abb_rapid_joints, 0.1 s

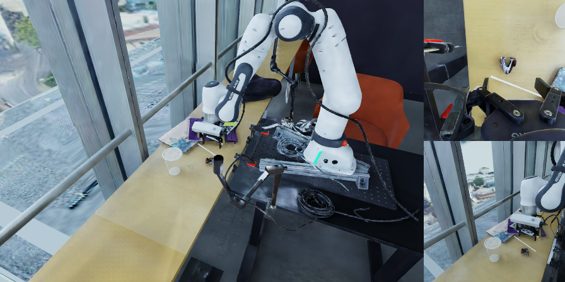R joints 7 31 2 -132 -3 162 99, 504 90 115, -1 2 -100, 100 5 -1, 88. Camera 87 993 935, 33 -71 -62, -91 -42 0
MoveAbsJ [6.6,31.0,2.5,-131.6,-2.9,161.7,98.7], vmax, fine, tool0;
g_MoveTo 88.4;

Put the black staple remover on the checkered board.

MoveAbsJ [9.3,33.3,0.3,-130.7,-4.8,163.2,103.3], vmax, fine, tool0;
